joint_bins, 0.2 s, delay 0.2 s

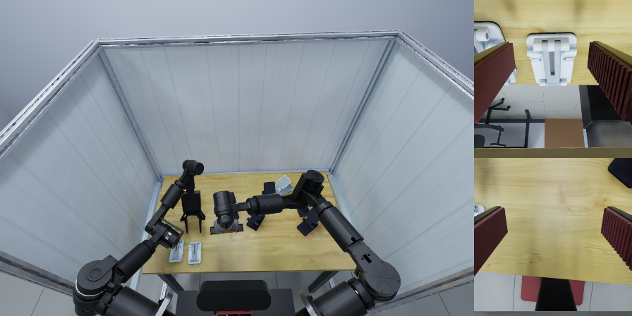R joints 1 90 31 -84 65 107 94, 324 40 192, 30 3 -95, 9 -100 0, 78. L joints 18 98 -95 -43 -35 134 -48, 381 220 73, -58 -2 -81, 3 -100 0, 61. Camera -126 -11 1244, 65 0 -76, -2 -100 -1

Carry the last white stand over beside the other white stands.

128 114 120 162 130 121 129 238 128 128 128 128 128 128 128 186
